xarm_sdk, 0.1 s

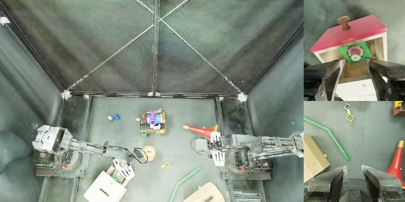R -1 -255 238, 0 29 -96, 100 1 0, 26. L -76 179 98, -17 20 -96, -78 -62 0, 36. Camera -229 12 1245, 45 0 -89, 2 -100 1
right.set_servo_cartesian([-0.9, -255.2, 238.1, 179.9, -16.7, 90.5])
right.set_gripper_position(433)
left.set_servo_cartesian([-76.0, 178.6, 98.5, 179.9, 15.3, -51.4])
left.set_gripper_position(597)

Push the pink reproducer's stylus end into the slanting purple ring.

right.set_gripper_position(443)
left.set_servo_cartesian([-80.1, 178.8, 97.3, 179.3, 15.1, -52.0])
left.set_gripper_position(606)
